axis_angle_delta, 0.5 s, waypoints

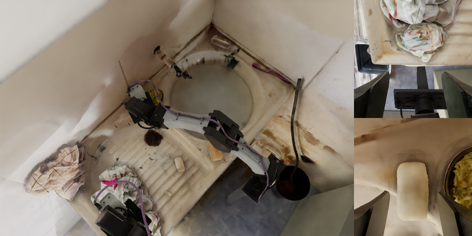R 584 -83 45, 73 -20 -65, -27 -96 -1, 59. L 241 262 215, 40 1 -92, 0 -100 -1, 66. Camera 122 173 1214, 25 -27 -93, -73 -68 0

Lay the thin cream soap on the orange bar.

right position: 0.2 0.1 -3.2; rotation: -0.34 0.92 0.20 2.5; gripper: 5.8
left position: 0.0 0.0 0.0; rotation: -0.28 0.93 -0.24 0.1; gripper: 6.6
